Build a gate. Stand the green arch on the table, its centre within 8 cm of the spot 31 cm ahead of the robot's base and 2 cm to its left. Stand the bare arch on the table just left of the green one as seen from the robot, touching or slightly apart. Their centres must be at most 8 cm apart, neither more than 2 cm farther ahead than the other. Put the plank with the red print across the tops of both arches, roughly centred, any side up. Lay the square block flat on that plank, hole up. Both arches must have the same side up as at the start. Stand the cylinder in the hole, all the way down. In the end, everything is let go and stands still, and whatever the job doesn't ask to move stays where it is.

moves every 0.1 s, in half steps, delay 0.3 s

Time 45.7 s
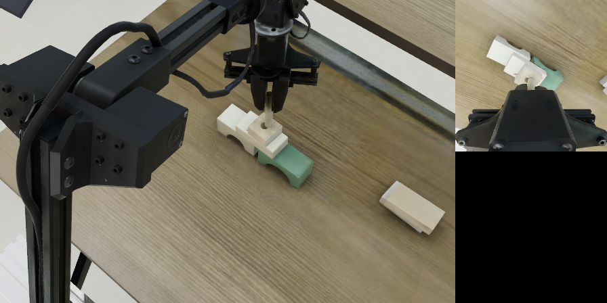C559 R513626347502599484402505519007

R499510490510502501494
R499516492
R499522492498500504494
R498520494
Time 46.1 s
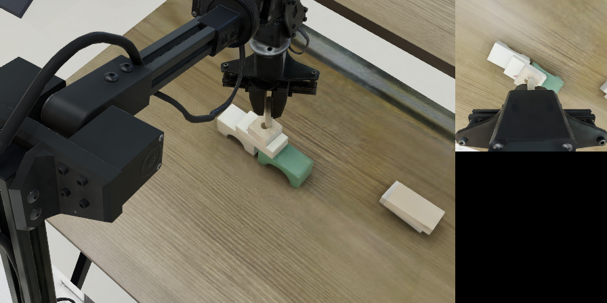C559 R513625345505600499402505519007

R498518494
R500518494
R498518494
R498518494
R498516494
R500514496
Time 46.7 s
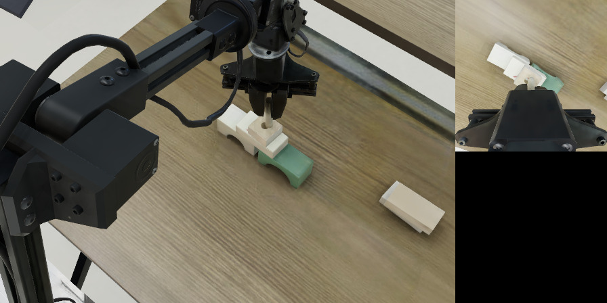C559 R513625345505600500402505519007

R500512496
R502492500500500500494
R504474502502500498494
R502474502
R504474504
R496474504482500503494
R488472507462498507494
R495484512452496506494
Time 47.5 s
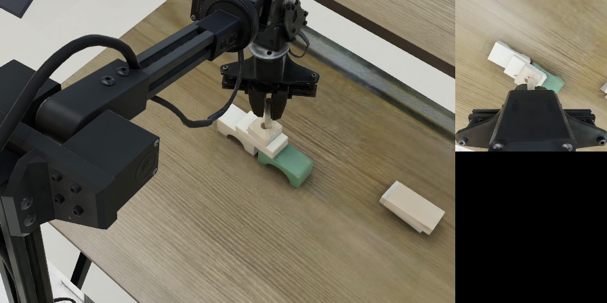C559 R513625345504600499402504519007

R495496512446496506494
R495502516452498506494
R500504520460498503494
R498504520480498502494
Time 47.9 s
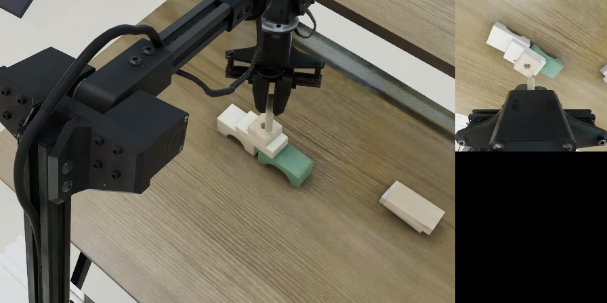C559 R513624345496594466402502519007

R494504523
R495494512
R495490508
R494488506
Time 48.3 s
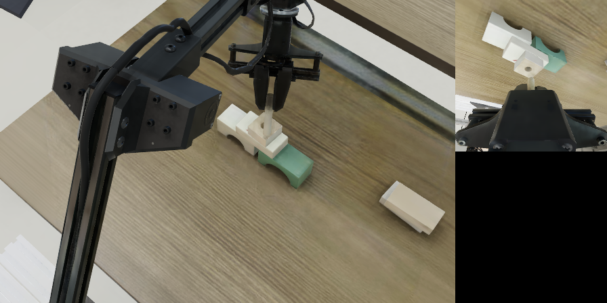C559 R514627348493586449402503518007

R494488506
R494490506
R494488506
R496492504
R498494502
R498494502
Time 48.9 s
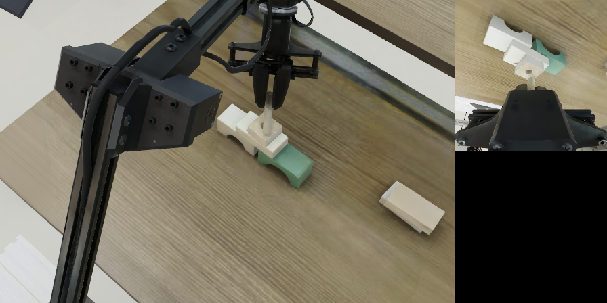C559 R513627349493586449402503518007

R500498502
R500506506
R503514510502498500494
R501510510
R498510506498500502494
